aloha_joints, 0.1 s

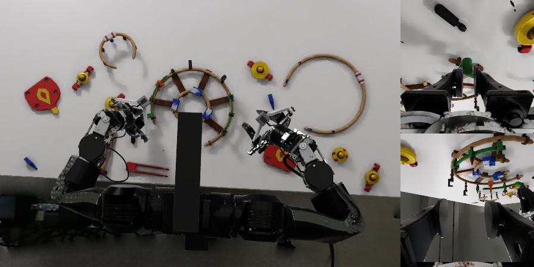R joints -1 54 -23 111 44 24 -28, 273 -147 160, 53 61 -59, -75 66 0, 50. L joints -9 -41 26 94 -37 -29 53, 280 180 58, 34 -35 -87, 72 69 0, 16. Camera 10 -17 1560, 15 1 -99, 7 -100 0
[-0.163, -0.711, 0.454, 1.636, -0.647, -0.499, 0.925, 0.19, -0.025, 0.942, -0.395, 1.936, 0.776, 0.411, -0.497, 0.60]

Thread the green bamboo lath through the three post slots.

[-0.194, -0.715, 0.477, 1.611, -0.651, -0.525, 0.919, 0.00, -0.025, 0.942, -0.395, 1.936, 0.776, 0.411, -0.497, 0.60]
